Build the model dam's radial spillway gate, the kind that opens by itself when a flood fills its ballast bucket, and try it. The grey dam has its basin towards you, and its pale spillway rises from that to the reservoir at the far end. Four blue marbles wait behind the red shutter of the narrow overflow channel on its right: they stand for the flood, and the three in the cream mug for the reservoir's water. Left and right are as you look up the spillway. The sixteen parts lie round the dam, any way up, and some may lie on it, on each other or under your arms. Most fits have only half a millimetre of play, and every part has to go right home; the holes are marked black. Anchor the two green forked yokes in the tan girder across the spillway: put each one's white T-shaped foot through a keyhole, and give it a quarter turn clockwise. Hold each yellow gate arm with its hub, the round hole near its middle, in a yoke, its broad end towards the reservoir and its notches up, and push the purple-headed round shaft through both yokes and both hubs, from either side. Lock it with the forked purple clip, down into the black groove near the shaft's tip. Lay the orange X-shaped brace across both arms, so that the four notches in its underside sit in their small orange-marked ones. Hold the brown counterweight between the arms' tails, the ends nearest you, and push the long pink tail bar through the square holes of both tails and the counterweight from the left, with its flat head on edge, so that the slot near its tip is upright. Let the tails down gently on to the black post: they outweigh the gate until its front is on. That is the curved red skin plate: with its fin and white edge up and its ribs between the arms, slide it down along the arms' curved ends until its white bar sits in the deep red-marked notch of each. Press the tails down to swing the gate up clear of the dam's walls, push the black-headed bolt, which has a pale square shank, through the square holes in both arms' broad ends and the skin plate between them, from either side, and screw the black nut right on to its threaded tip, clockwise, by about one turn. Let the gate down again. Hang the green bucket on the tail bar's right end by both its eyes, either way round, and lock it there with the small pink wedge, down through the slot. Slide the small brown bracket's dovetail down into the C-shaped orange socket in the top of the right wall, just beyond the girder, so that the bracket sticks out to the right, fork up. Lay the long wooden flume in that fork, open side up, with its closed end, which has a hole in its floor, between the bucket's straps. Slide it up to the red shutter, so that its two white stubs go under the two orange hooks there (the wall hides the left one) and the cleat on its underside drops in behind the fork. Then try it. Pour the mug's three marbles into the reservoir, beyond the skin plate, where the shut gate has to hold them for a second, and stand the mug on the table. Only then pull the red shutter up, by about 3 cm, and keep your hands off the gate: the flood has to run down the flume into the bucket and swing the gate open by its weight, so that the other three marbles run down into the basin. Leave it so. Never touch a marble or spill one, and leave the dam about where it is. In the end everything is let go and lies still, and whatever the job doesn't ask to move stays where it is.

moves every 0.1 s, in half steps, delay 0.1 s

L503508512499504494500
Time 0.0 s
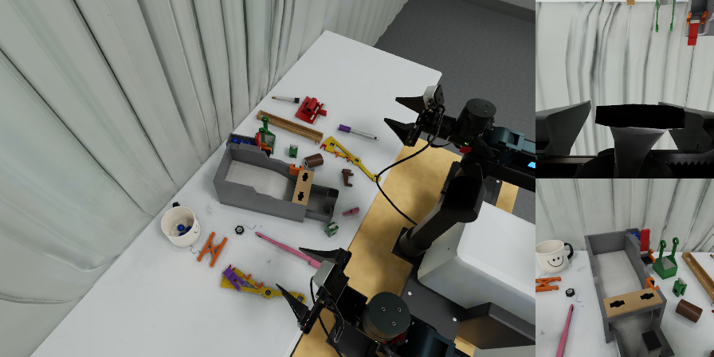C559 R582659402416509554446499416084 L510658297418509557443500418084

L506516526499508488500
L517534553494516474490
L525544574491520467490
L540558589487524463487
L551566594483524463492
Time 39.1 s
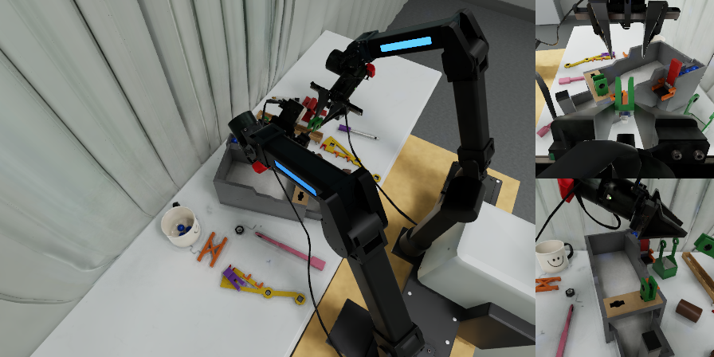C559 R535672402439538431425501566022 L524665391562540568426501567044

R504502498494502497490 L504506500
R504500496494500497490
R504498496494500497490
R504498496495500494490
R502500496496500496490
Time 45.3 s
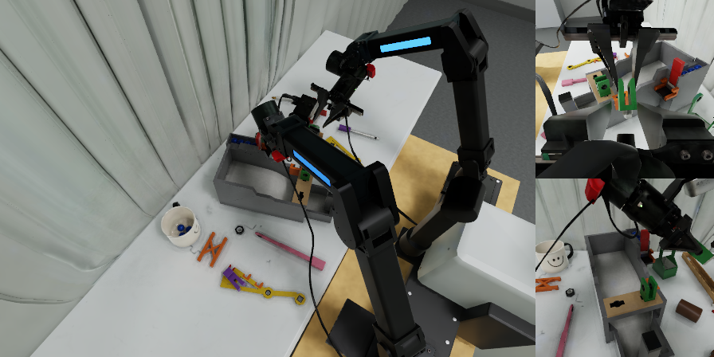C559 R535672401440538430425504566032 L529673395548562562417509555023

R518490524 L485494425442474525490
R531484531506500501500 L484486409442476527490
R539480533514496505500 L483478399442478529490
R544482520533490511500 L480488393444482529490
R545482506550484516500 L480500389447484531490
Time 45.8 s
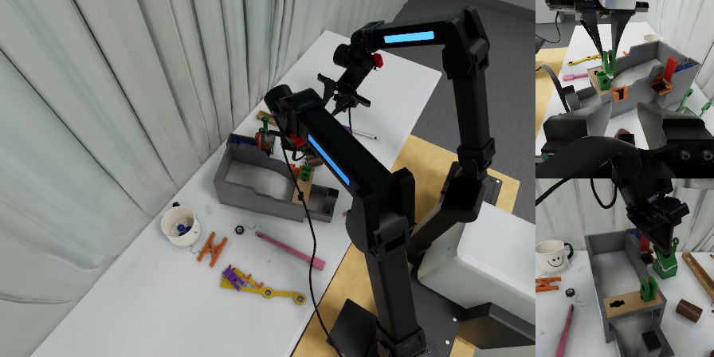C559 R541669407439540431425498566032 L525671376522592533407510535023

R542484498564478518500 L481528401454488528490
R540492500570478522500 L482548417462490526490
R541496504574478521500 L487554447476494518490
R537496511576478521500 L489548471487496513490
R538494517578476519505 L493528489497498508490
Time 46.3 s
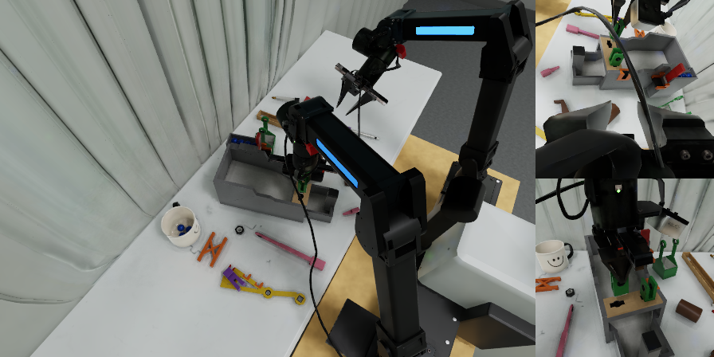C559 R552665406442561447419459542032 L522680357504600502404503526023

R536494519578476517505 L496514498
R536494521580478515500
R536492525580480515500 L498496500
R537488531579480513500 L498496496
R537486533581482509500 L498496496
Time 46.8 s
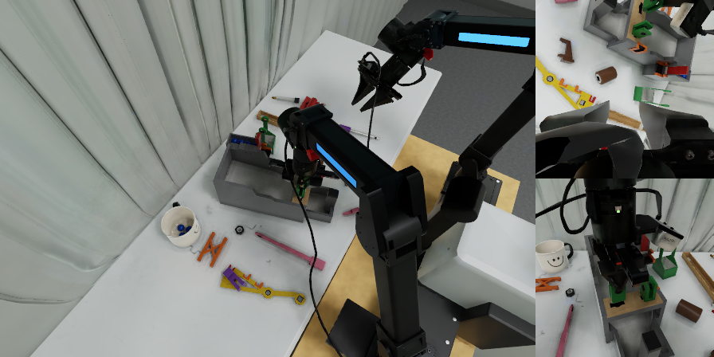C559 R561663407440576474421438500036 L522684356502600502404501526023

R538484537581484507505 L498494496
R538480539581486505505 L498494496
R540476541583488502500 L498494496
R542472540582490501500 L498494498
R542470540582494499500 L498494496
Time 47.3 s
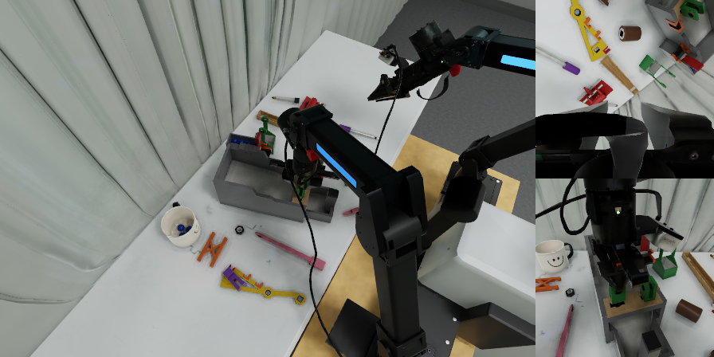C559 R573661413438577516427452451041 L522684356502600502404502526023

R544466540580496497500 L498494496
R544464538576500495500 L498494496
R541464536572502495500 L498494498
R531468529554504497505 L498494496
R520470522538504499505 L498494498
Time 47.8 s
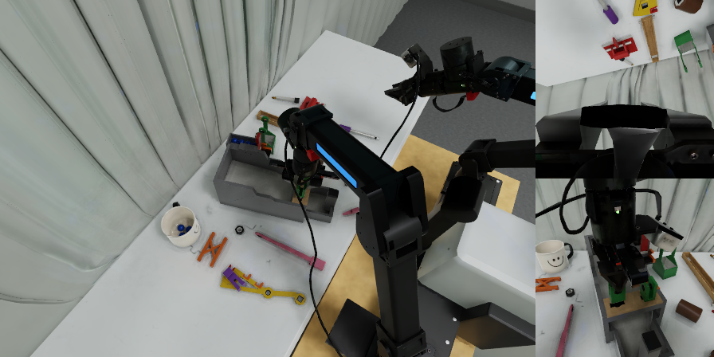C559 R584657418441561552428489432042 L522684356502600502404501526023

R508474517522502502500 L500496498
R501480512512502503500 L498496498
R499482510508502503500 L498496498
R497484508509502505500 L500496498
R497484508507502505500 L500496498
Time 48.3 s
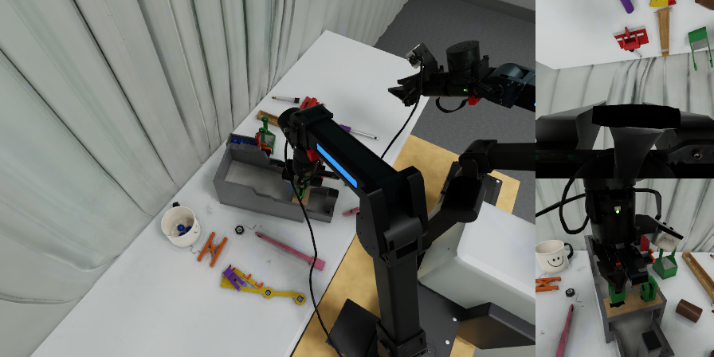C559 R586656420442557558428497431045 L522684356502600502404501526023

R499482508507502505500 L498496498
R499482508507502505500 L498496498
R499482508506502503500 L500496498
R499482508506502503500 L500496498
R499482508507502505500 L498496498
R497480508509502505500 L498496498
R497480510509502505500 L498496498
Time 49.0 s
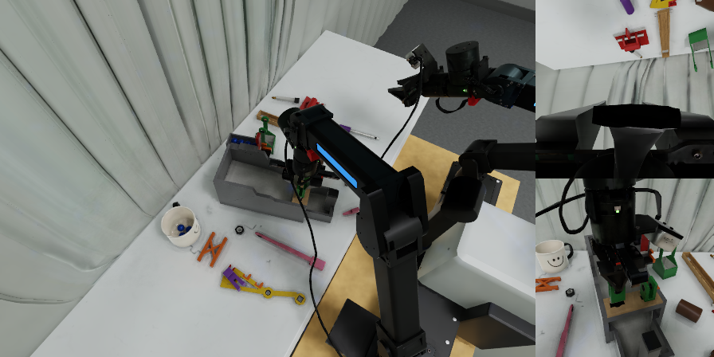C559 R586656420442557558428497431045 L522684356502600502404501526023

R497480508507502505500 L500496498
R497480508507502505500 L498496498
R499482510507502505500
R499482508507502505500
R497482508507502505500
R497482508507502505500
R497480508507502505500
R497480508507502505500
R497482508507502505500
R497482508509502505500
R497480508509502505500
R497480508507502505500
R499482508507502505500
R499482508507502505500
R499482508507502505500 L502506500502500500490
R497482508506502503500 L502512502504500500490
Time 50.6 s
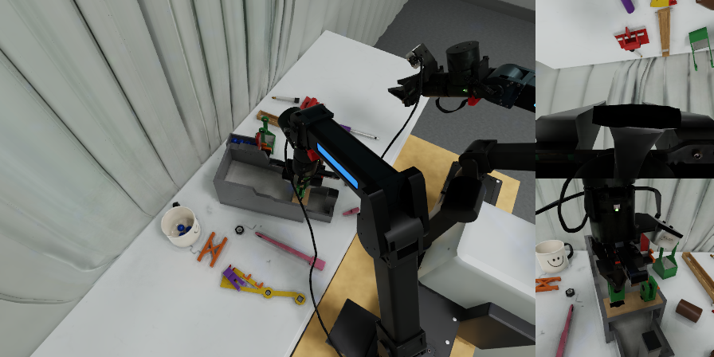C559 R586656420442556559428497431045 L522683356501600502403500526023

R497482508506502503500 L500510504
R499482508507502505500 L500504504
R499480508507502505500
R499480508507502505500 L502500504
R499480508507502505500 L502500504
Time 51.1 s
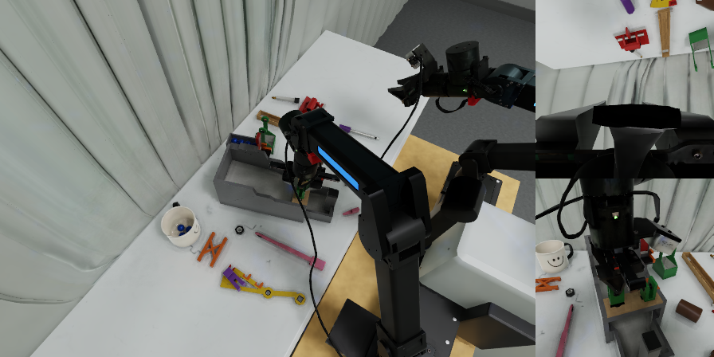C559 R586656420442557559428497431045 L522685356501600503403500526023

R499480508507502505500
R497482508507502505500
R497482508507502505500
R497480508507502505500
R497480508507502505500
R497480508507502505500
R497480508509502505500
R497480508507502505500
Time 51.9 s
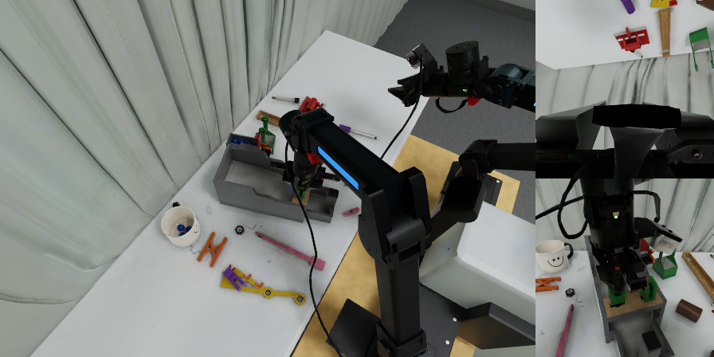C559 R586656420442556559428497431045 L522685356501600504403500526023

R499484506506502503500
R499486506504502504500
R499486506504502504500
R499486506
R499486506
R498488504
R498488504
R499488506
R499488506
R499488506
R501488506
R501488506
R499488506
R499488506
R499488506 L500500498
R498488504 L502500498
R498488504
R498488504
R498490504
R498490504
R498490504
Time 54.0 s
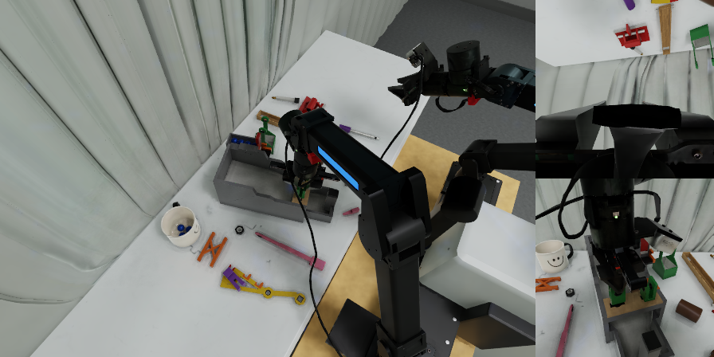C559 R586655420442555559428498431045 L522685356501600504403500526023

R498490504
R500490504
R500492504
R500494502
R500496502
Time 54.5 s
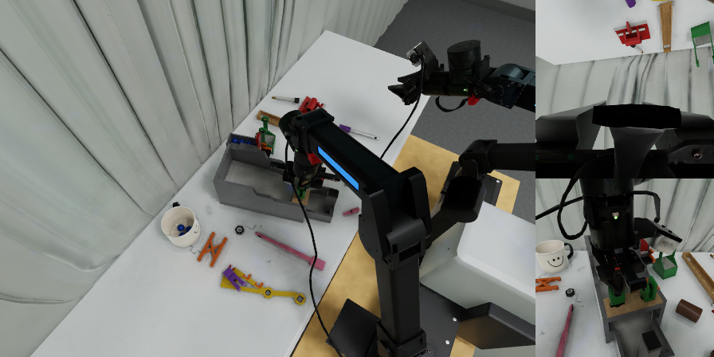C559 R586655420442554560427498431045 L522685356501600504403500526023

R500496502
R500496502
R500496502
R500496502
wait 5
L500502500
L500506500
L500510502
L498512502
L498516502
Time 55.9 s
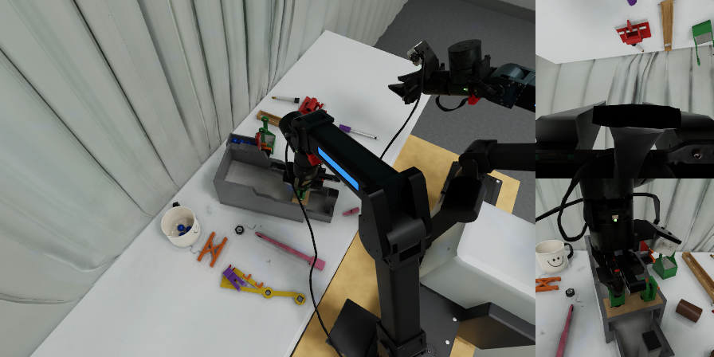C559 R586654421442554561427498432045 L522686356501600504403500526023

L500518502
L500516502
L498514500
L500512500
L500510500
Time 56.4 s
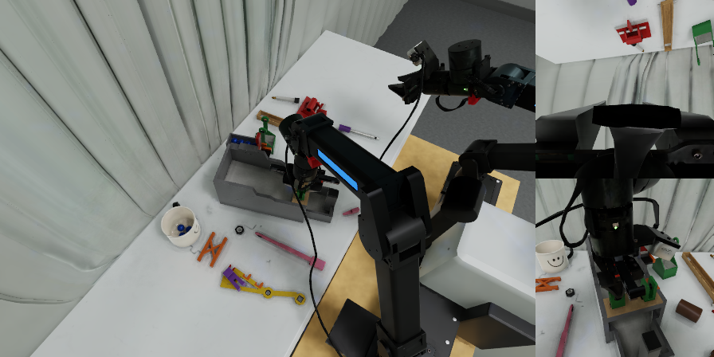C559 R586654421442554561427498432045 L522688356501600504403500526023

L500508500
L500508500
L500506500
L500506500
L500508500
L500506500
L500506500
L500506500
L500506500
L500506500
L500506500
L500506500
L500504500
L500504500
L500506500
L500504500
L500504502
L500504500
L500506500
L500506500
L500504502
L500504502
L500504500
L500504500500508498490
L500504500500516498490
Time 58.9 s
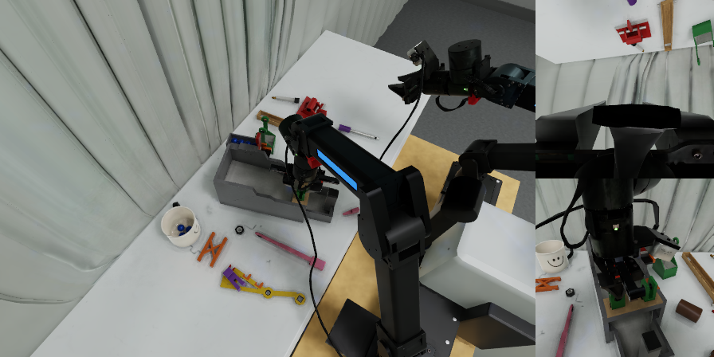C559 R586654421442554561427498432045 L522688356501600504403500526023

L502504502500528500490
L502502502500536500490
L500502502500542500490
L500502502500542500490
L502502502500542500490
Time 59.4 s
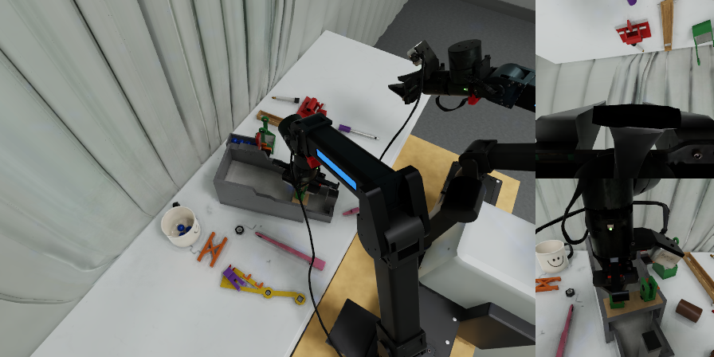C559 R586654421442554561427498432045 L522688356502600503412500548023

L502504502500544500490
L502502502500544498490
L502502502500544498490
L502502500500542498490
L502502502500542500490
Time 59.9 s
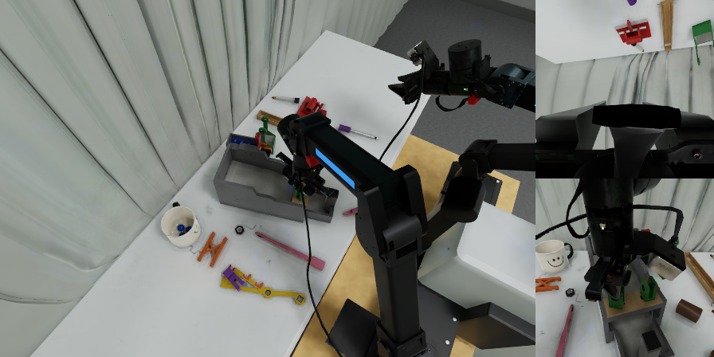C559 R586654421442554561427498432045 L522688356503600502430500572023

L502502502500544500490
L502502502500544500490
L500502502500544500490
L500502500500544500490
L500502502500544500490
